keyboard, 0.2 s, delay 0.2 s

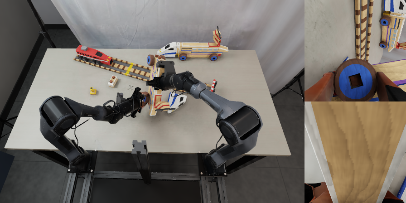R 12 718 514, -42 77 48, 91 34 24, 31. L -52 802 485, 60 47 65, 20 -87 45, 51. Camera 903, -1 86 50, 100 2 0

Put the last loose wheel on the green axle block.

R> s1 x14 L> f1 x13
